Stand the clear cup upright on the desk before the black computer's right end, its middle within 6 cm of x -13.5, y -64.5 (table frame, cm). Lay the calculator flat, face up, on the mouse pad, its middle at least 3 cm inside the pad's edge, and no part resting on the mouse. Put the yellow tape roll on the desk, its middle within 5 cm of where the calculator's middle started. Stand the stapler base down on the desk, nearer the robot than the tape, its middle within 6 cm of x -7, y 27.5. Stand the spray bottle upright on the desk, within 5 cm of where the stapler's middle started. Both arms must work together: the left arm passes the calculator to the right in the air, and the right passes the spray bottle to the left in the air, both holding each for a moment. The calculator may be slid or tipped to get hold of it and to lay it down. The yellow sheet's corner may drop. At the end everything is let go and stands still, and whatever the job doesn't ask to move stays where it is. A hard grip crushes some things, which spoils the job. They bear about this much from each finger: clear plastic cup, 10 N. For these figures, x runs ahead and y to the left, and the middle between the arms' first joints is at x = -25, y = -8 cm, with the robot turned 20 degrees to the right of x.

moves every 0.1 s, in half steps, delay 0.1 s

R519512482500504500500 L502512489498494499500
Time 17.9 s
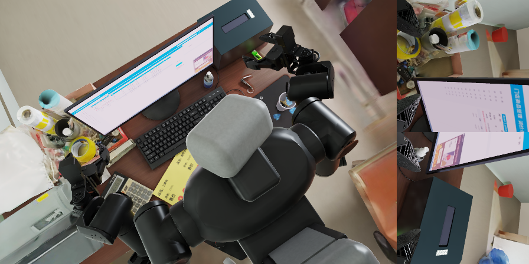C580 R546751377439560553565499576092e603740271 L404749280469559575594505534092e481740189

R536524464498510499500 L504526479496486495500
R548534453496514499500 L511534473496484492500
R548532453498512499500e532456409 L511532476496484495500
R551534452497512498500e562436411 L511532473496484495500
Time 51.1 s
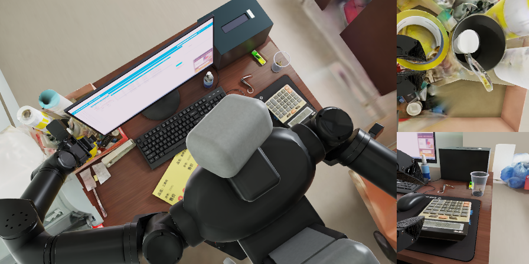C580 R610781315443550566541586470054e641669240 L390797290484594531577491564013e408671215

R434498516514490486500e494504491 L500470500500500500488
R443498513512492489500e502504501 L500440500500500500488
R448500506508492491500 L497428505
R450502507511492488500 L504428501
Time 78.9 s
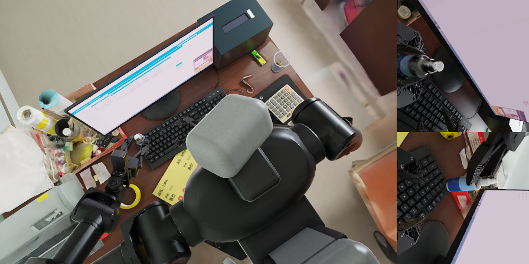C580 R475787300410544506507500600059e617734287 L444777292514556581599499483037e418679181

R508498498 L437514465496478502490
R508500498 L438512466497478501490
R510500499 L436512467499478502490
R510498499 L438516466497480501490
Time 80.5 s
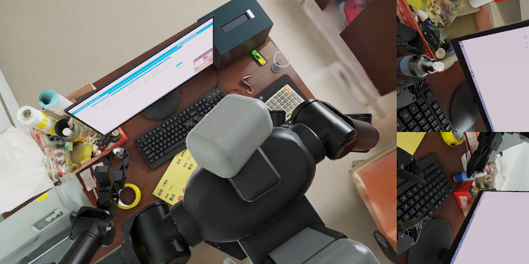C580 R487781299410544506507500600059e628726288 L422790281495558581600499507037e420683179

R511496498 L494508501
R508500498 L494504501
L494500501
L496500502
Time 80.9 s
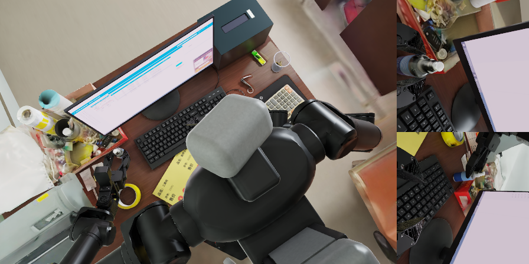C580 R488780299410544506507500600059e629725288 L422791280495558581600499507037e421685178

L496500502
L496500502
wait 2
L498500499500498500523
L500500500500498500523
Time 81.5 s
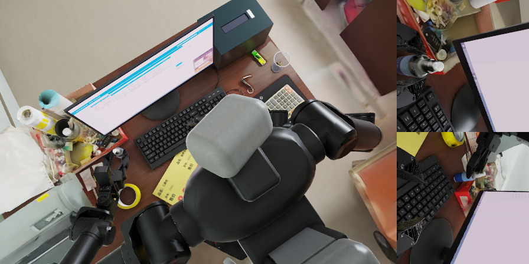C580 R488780299410544506507500600059e629725288 L421791281495558582600500507038e421685178

L502490487500500500521
L504480472500500500510
L503478459
L507478457
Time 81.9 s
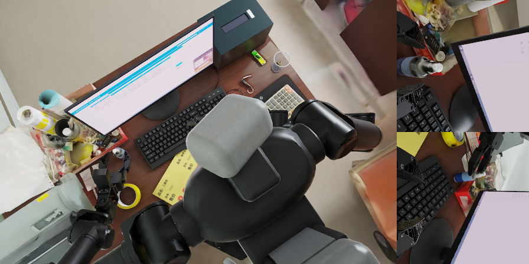C580 R488780299410544506507500600059e629725288 L421788278494556582600500507059e419680180

L507452450
L506426444
L506454458
L506492477
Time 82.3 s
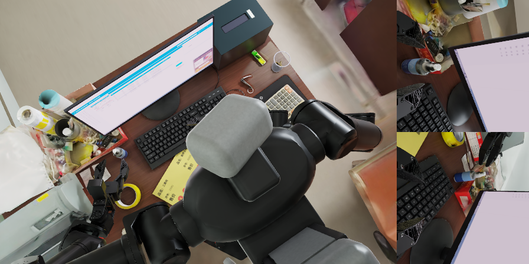C580 R488780299410544506507500600059e629725288 L422777270494556583600500507060e414666188

L503504492
hold
hold
hold
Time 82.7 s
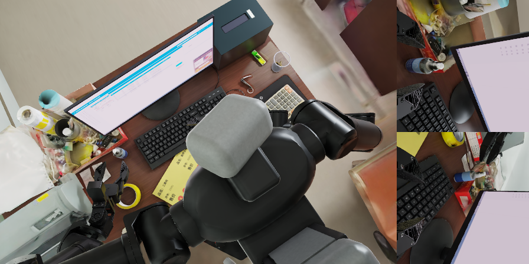C580 R488780299410544506507500600059e629725288 L422776269494557582600500507060e414663189

hold
hold
hold
hold
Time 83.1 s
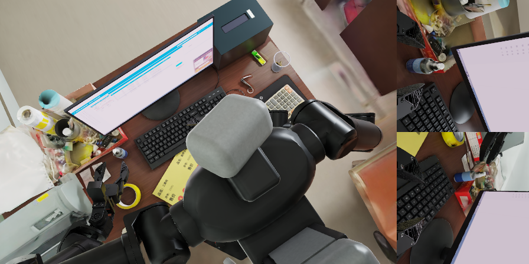C580 R488780299410544506507500600059e629725288 L422776269494557582600500507060e414663189

hold
hold
hold
hold
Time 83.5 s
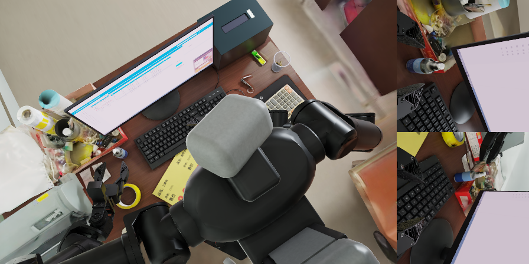C580 R488780299410544506507500600059e629725288 L422776268494557582600500507060e414663189

hold
hold
